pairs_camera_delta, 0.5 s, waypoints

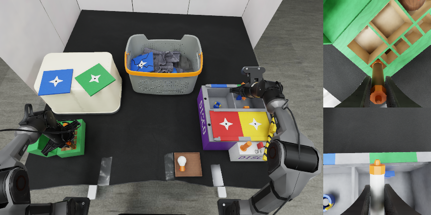R 371 -77 842, 7 -8 99, 100 0 -7, 15. L -382 148 773, -3 50 86, 59 -69 42, 15. Camera 857, 2 -50 -87

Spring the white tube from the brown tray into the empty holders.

R: position x=+29 y=+20 z=+40 rotation rx=-4.8 ry=-0.2 rz=-0.8 grip=-15 | L: position x=+0 y=+0 z=+0 grip=-15
